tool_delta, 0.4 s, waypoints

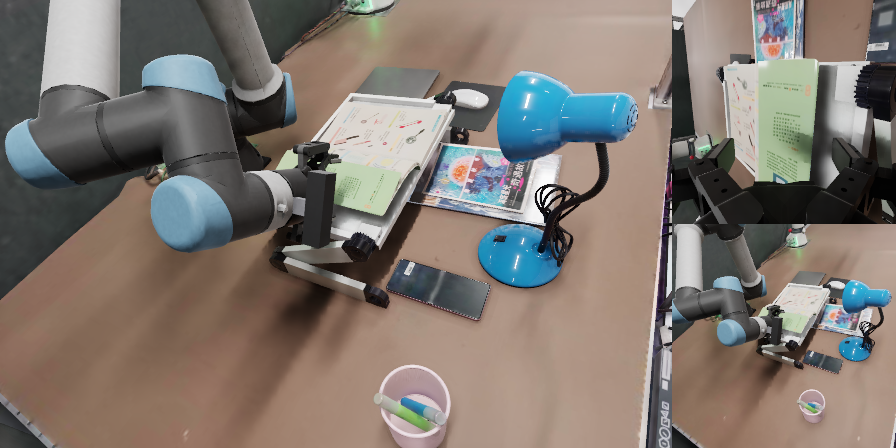R -89 423 477, 38 60 70, -26 80 -54, 85. Camera 634, -14 72 68, 98 19 0

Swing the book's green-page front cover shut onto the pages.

R499510521505501501500
